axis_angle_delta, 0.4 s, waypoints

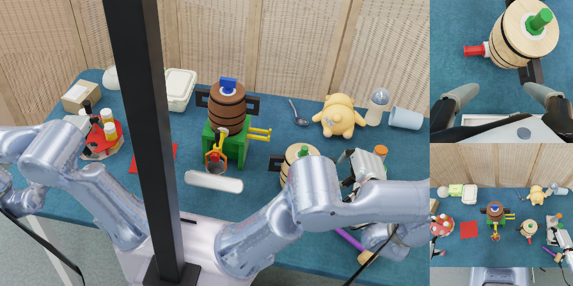R 355 -321 169, 26 48 -84, 96 -2 29, 52, tips 4 64 133, 5 136 140, -7 87 84, -25 86 81, -44 91 80. L 291 349 189, 44 -31 -84, 90 16 41, 78, tips -1 47 137, -1 143 146, 11 83 87, 29 84 82, 48 90 80. Camera -438 -171 1050, 67 17 -72, 24 -97 0

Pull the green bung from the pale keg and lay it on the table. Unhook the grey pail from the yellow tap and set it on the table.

right position: 5.9 5.5 1.4; rotation: 0.58 0.57 0.58 25.9; gripper: 4.1; thumb: 0.0 0.3 0.0; index: 0.0 -0.4 0.0
left position: 1.6 -10.4 -2.5; rotation: -0.77 0.50 -0.41 16.1; gripper: 7.6
